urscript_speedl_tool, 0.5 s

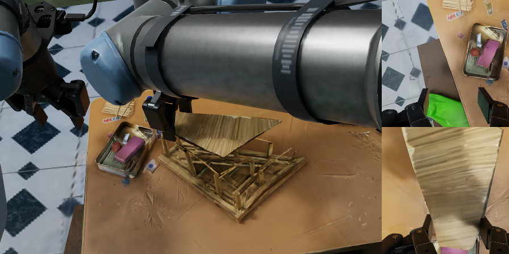R -99 608 564, -4 100 -8, -42 -9 -90, 55. L -291 584 570, 3 99 11, 98 0 -21, 61. Camera 714, -9 74 67, 99 13 0

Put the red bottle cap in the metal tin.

speedl(in_tool([-0.001, -0.004, 0.048, 0.00, 0.00, 0.00]), a=5) # right
rq_move(139) # right
speedl(in_tool([-0.008, -0.010, -0.004, 0.01, 0.02, -0.07]), a=5) # left
rq_move(81) # left
